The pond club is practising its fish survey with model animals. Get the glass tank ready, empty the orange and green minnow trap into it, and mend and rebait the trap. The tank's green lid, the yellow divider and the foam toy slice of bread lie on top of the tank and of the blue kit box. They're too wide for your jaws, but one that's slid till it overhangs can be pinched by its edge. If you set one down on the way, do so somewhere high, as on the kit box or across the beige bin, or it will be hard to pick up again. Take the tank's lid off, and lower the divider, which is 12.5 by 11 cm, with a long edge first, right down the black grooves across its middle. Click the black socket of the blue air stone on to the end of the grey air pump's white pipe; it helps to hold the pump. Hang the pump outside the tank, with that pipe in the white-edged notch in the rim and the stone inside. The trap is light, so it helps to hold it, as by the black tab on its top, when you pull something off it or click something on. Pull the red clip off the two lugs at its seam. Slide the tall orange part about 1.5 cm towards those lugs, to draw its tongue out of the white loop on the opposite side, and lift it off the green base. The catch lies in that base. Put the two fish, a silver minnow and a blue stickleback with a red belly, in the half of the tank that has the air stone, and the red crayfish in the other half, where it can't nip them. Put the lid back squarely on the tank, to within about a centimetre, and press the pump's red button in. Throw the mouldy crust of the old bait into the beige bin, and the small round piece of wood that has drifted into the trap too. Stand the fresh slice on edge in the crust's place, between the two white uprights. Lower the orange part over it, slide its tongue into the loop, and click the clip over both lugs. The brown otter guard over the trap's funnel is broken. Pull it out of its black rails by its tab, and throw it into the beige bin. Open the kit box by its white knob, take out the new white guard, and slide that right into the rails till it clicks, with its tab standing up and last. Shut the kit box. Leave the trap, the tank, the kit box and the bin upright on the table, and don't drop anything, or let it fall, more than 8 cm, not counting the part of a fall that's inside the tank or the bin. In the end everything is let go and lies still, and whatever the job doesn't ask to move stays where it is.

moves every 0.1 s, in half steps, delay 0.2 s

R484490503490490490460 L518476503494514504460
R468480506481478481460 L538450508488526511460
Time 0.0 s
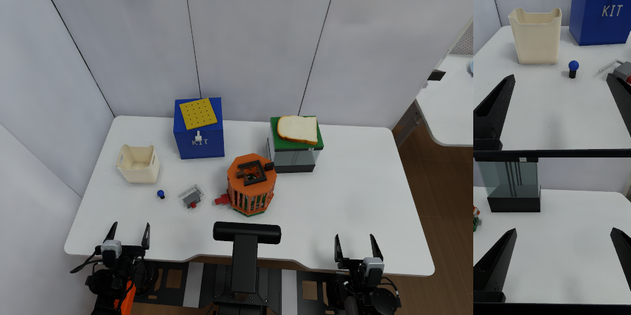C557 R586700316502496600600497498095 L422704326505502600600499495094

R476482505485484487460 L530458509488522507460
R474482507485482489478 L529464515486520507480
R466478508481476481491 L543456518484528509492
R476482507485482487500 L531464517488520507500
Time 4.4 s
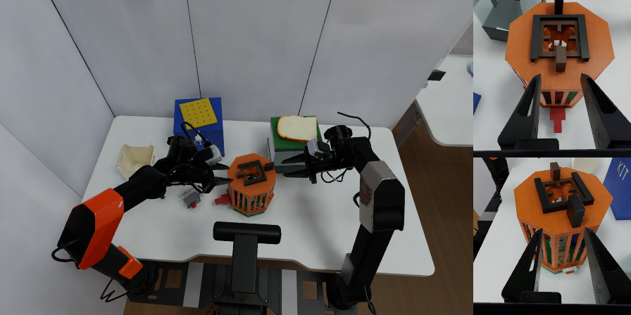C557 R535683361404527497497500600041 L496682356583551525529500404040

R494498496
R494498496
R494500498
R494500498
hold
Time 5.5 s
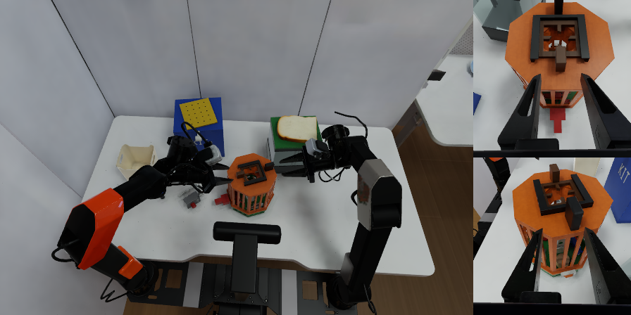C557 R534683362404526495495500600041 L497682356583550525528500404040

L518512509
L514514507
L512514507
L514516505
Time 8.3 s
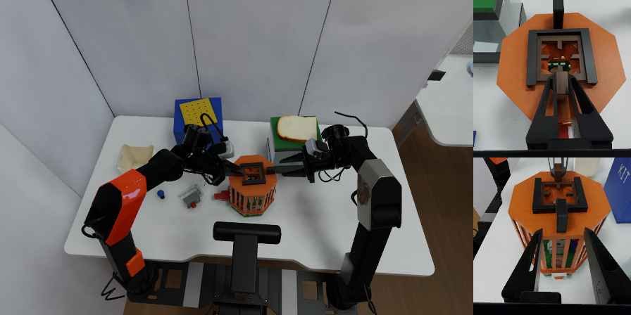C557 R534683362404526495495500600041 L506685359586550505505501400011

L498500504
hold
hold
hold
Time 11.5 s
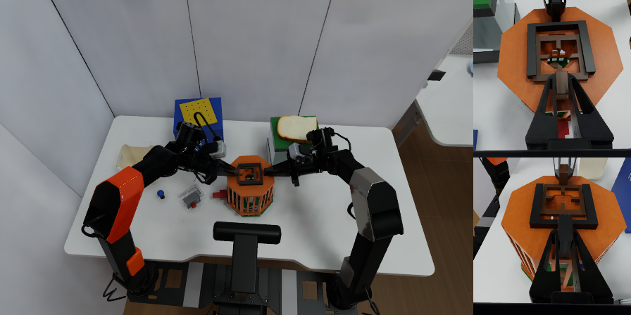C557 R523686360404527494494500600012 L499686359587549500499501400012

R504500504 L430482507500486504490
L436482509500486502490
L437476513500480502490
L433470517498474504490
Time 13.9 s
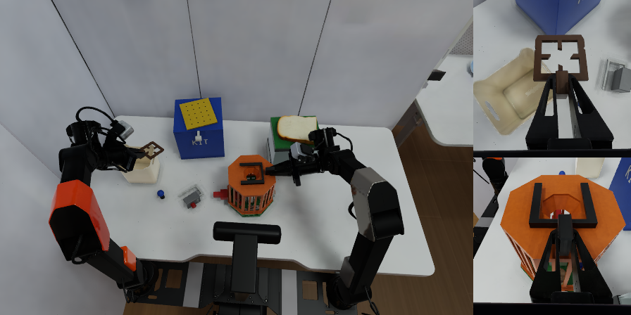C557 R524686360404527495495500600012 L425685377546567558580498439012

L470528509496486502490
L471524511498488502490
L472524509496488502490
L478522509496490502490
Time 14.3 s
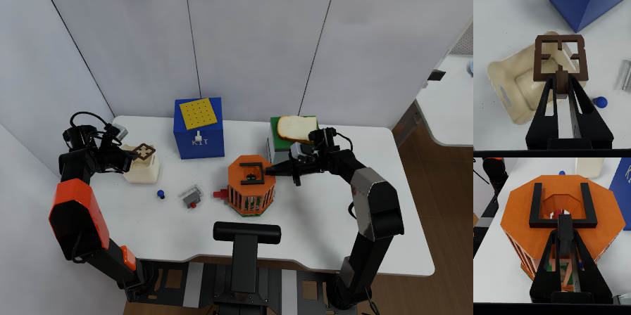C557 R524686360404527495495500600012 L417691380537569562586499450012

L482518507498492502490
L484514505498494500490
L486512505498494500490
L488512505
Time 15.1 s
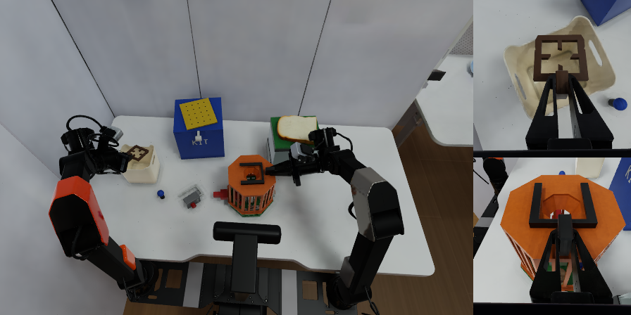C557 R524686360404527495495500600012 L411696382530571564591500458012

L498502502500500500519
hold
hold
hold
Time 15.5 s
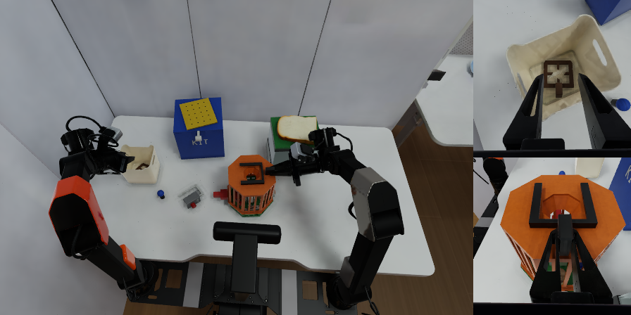C557 R524686360404527495495500600012 L410696382529571564591500458035

hold
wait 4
L529500489500512500500
L559500477500524498500
L569498475500526498500
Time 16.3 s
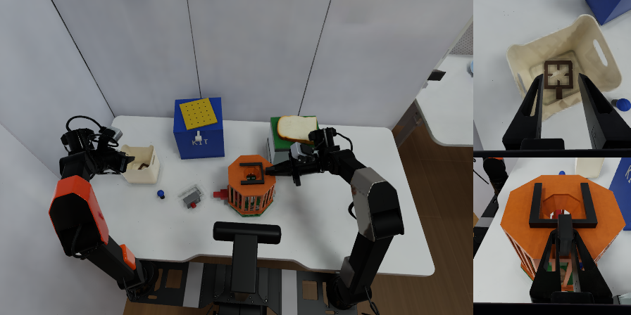C557 R524686360404527495495500600012 L410697382529571563591500458035

L571496473500528500500
L577496470502532500500
L571496471502528498500
L571500471500528498500
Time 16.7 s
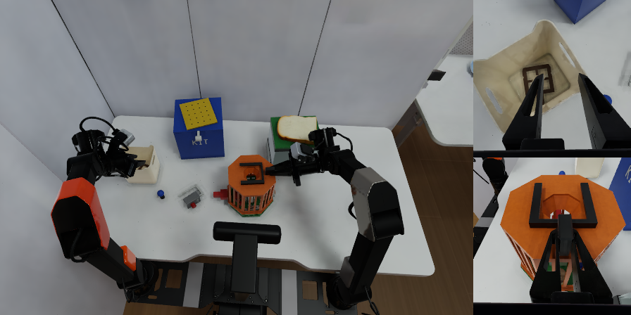C557 R524686360404527495495500600012 L422697378540571557582500443035

L573504468500532500500
L563506473500528500500
L563510475500526498500
L571514475502530498500
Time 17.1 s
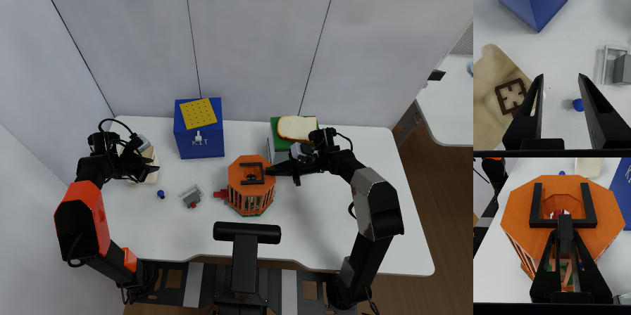C557 R524686360404527495495500600012 L435698374551571549570500428035

L559512477502526500500
L557514477500528500500
L565520475500532500500
L557520477500526498500
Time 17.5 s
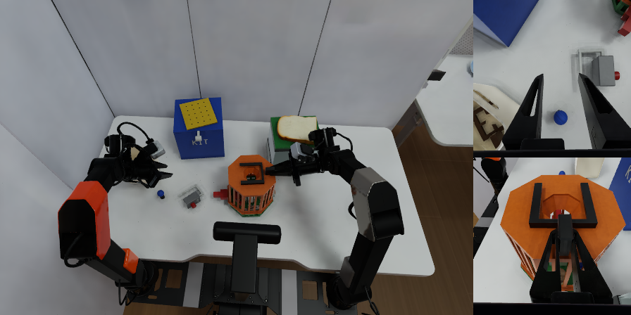C557 R524686360404527495495500600012 L446701369559571539556500417035

L557528477498526498500
L561532475498530500500
L553528477498526500500
L553530477498526498500
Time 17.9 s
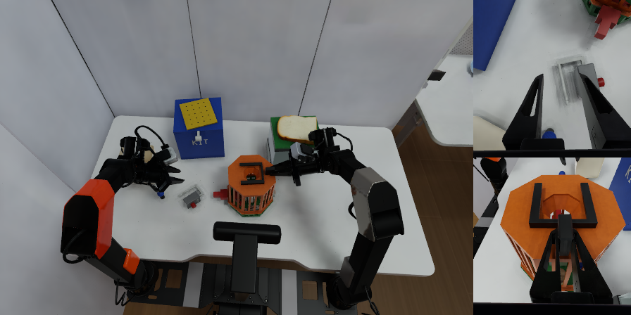C557 R524686360404527495495500600012 L457704365565570529540501408035

L553532477498528498500
L551532476498526500500
L531522484498514500500
L527516487498512500500
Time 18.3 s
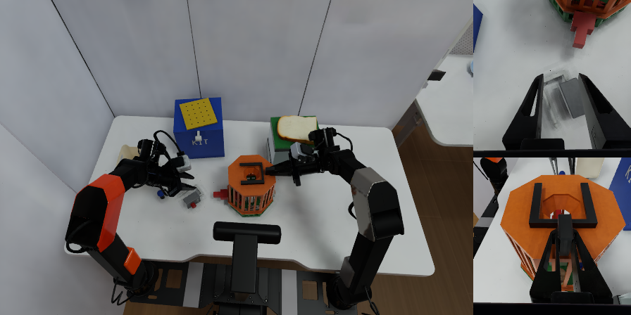C557 R524686360404527495495500600012 L467710361570570516521500402035

L525514489498514500500
L527516489498514500500
L524514491498512500500
L520510491500510500500
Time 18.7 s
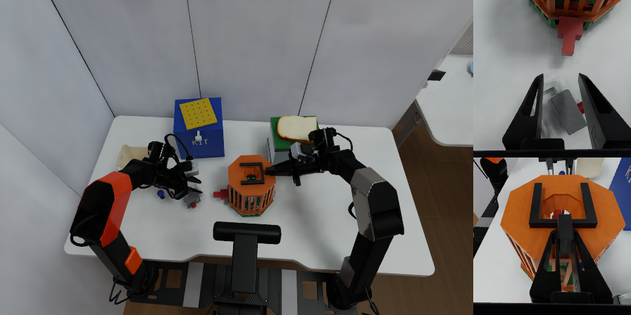C557 R524686360404527495495500600012 L471713360570570510515500401035

L516508491500508498500
L516508491500508498500
L516510491498508500500
L516510491498508500500
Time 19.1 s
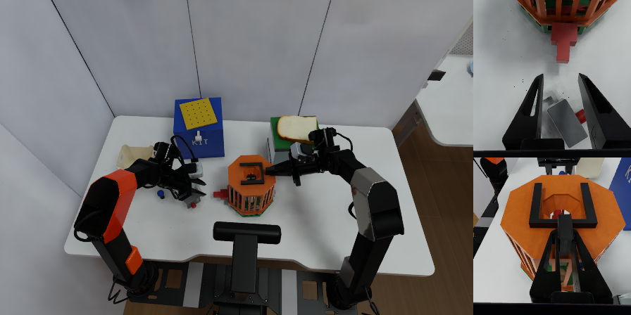C557 R524686360404527495495500600012 L475715359571570506509500400035

L512506493
L506502496
L504500498
L504498498
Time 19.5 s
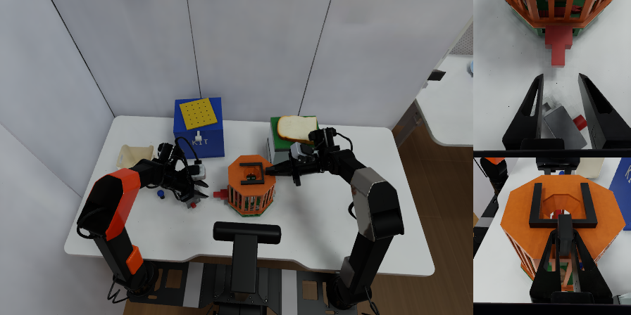C557 R524686360404527495495500600012 L476716358571570504506499400035

L504498498
L502498498
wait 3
L514510501502502500500
L524518503502504502500
L526524503
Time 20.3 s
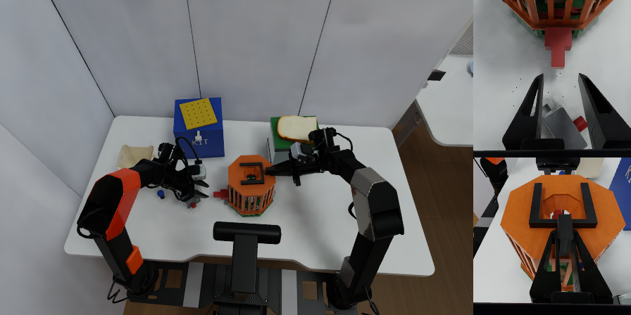C557 R524686360404527495495500600012 L477716358572570504505500400036

L514520501
L510518500
L510516500
L510516500
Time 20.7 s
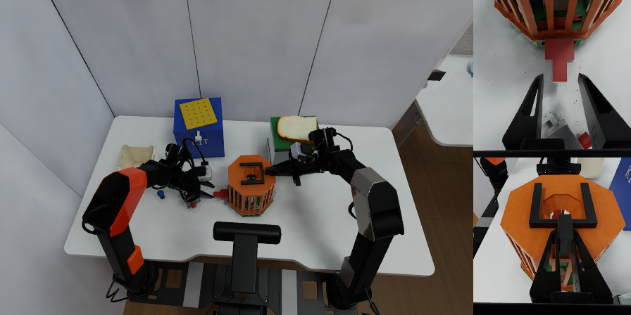C557 R524686360404527495495500600012 L482719358572569502503501400036

L510516500
L508516500
L510516498
L508514500
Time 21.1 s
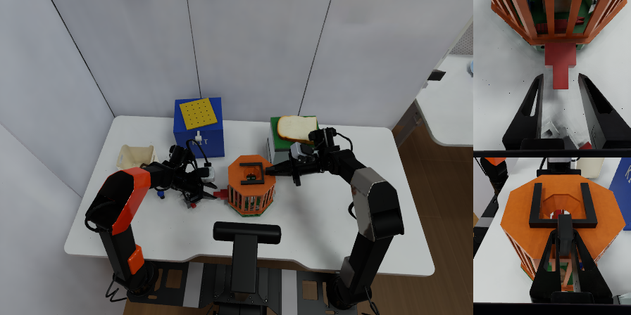C557 R524686360404527495495500600012 L484721358572569502503501400036

L502510500498500502464
L498506500498500502464
L498504500500500502479
L498502500500498502486
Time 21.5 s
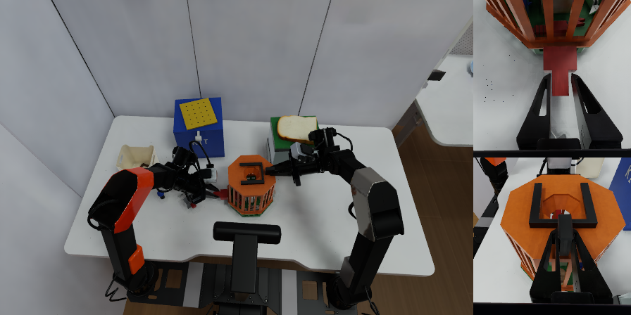C557 R524686360404527495495500600012 L485722358572570502503500400015

L498502500500498500486
L498502500500500500486
hold
hold
hold
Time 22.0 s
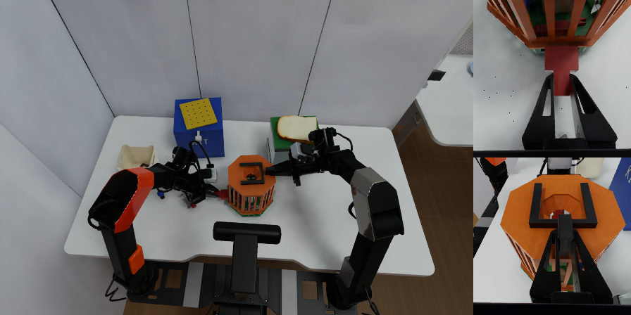C557 R524686360404527495495500600012 L485722358572570502503501400015

hold
L484498499
L468496496
L449496488498496500490
L439498481498490500490
R494500500 L462496456498480500490
R486500499 L485492437502472500490
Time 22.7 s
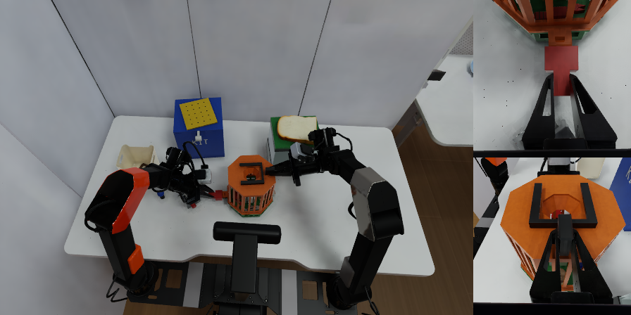C557 R524686360404526495495501600012 L477724357571570503504500400015

R484500497 L499486446508484498490
R484500495 L501484448510488496490
R484500495 L500488456508484498490
R484498493 L500492452504488498490
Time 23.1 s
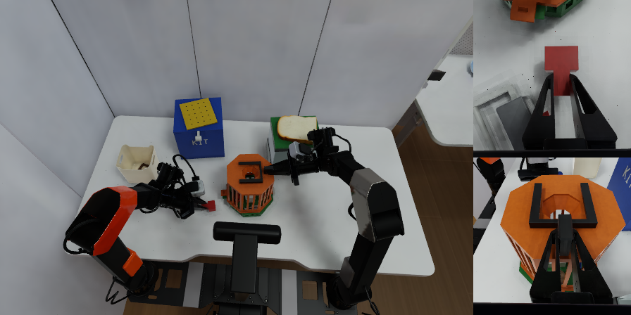C557 R523686361404527497497500600012 L475724348569571512520498402015

R486500493 L502490462506490498490
R490500492 L503490480506496498490
R494500492 L503500486
R494498494 L502508494
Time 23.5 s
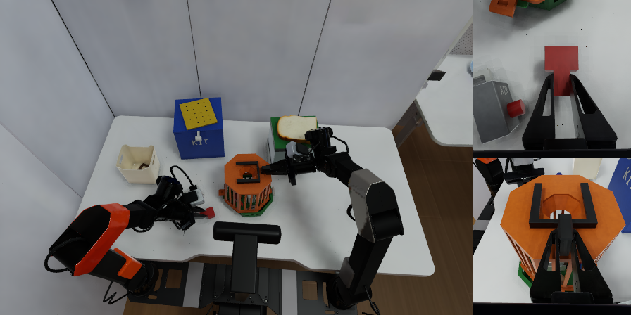C557 R521686361404527497497500600012 L474724340567571520530499404015

R494498494 L502514494
R494500492 L502514496500498500490
R496500494 L502514498
L502516496
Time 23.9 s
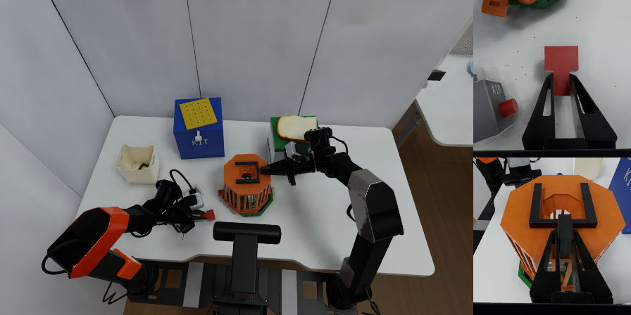C557 R520686361404527496496500600012 L474726339568570522530501405015

L502514496
L500510496498500500520
L502504500500500500520
L502500502500500500515
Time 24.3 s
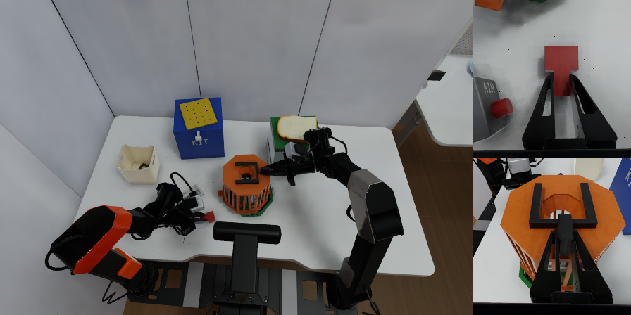C557 R520686361404527496496500600012 L474728338568570522530500405017

hold
hold
hold
hold
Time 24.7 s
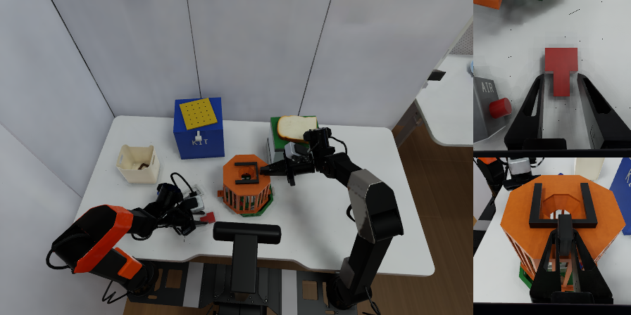C557 R520686361404527496496500600012 L474728339568570522530500405034

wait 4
R500450500 L494458498500494500500
R500402500 L486418497502488498500
R522404501504508502490 L520416509508482494500
R542432502508514502490 L553440519510478494500
R556458503502518500490 L573466515506482498500
R542476506500514500490 L554482507502490500500
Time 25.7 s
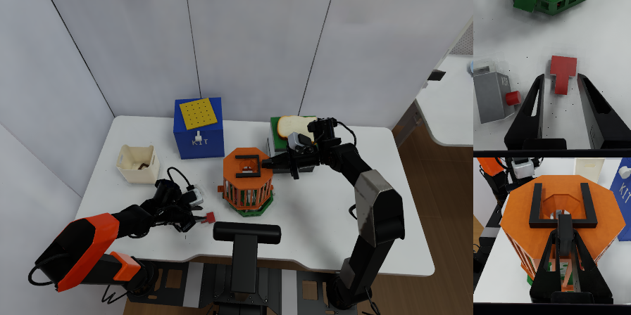C557 R523673359404528499500502600012 L477717341564570531544500410034

R550486502502516498490 L552488507500490500500
R566496497502520498490 L557488513500480502500
R580502496502524498490 L567484513500480502500
R556500497502518500490 L548492504498488502500
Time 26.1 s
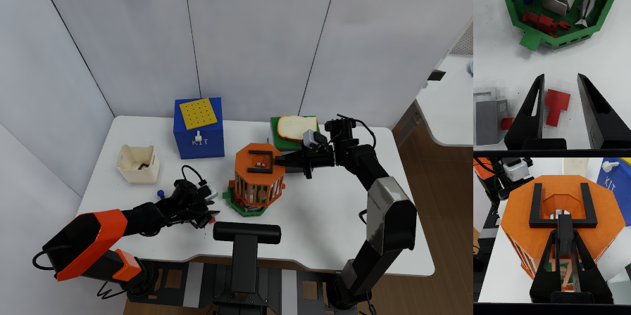C557 R531670360405529508509503600012 L486713343560569539554501416034

R554500497500518500490 L542496504498488502510
R566498497500520500490 L543494510498480502510
R580496494500526500490 L551490512500478502506
R554496497502518500490 L536496506500486502500
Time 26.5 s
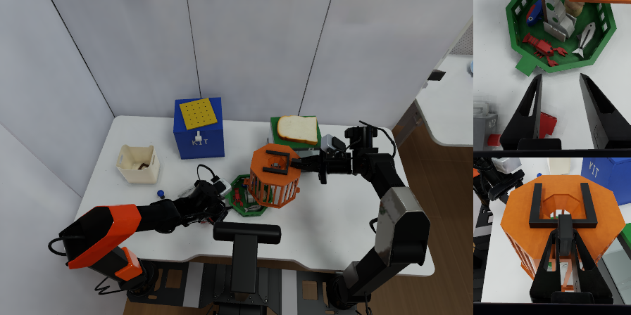C557 R543672359407530520522505597012 L495710346554569547565500424040

R552498496504516500490 L530502505498486502500
R564504495502520500490 L526500509498480502500
R580508496500526500490 L534496508500478502500
R552504497500518502490 L524500505500486504500
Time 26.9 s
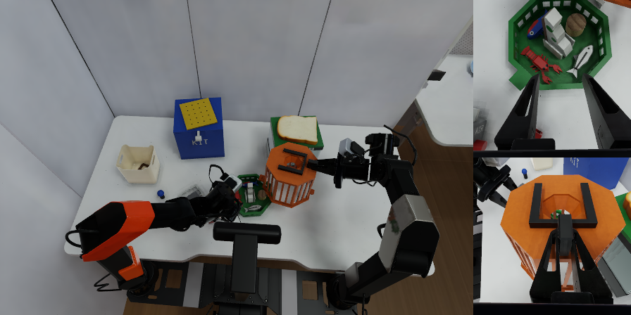C557 R557672358411531534537504593012 L503708348546569555577500436044

R552506497500518502490 L520504503500486504500
R564510495504520500490 L516502507498478502500
R578514494502526500490 L522500507498478502500
R552508496500518502490 L516502503500486502500
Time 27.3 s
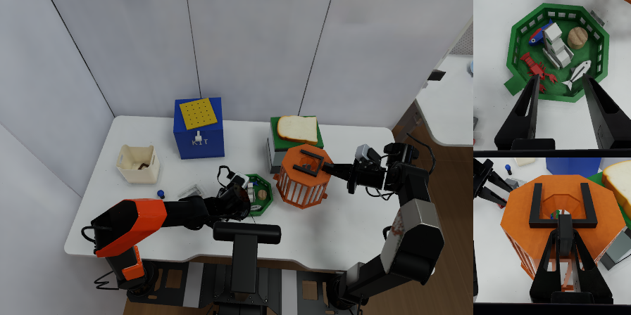C557 R567674357416532544547504588012 L506707350539569560584500446044

R550512496502516502490 L514506503500486502500
R560518495504518502490 L510504504500478502500
R576526494502526504490 L512504505500476502500
R554520497500518504490 L510506502498486504500
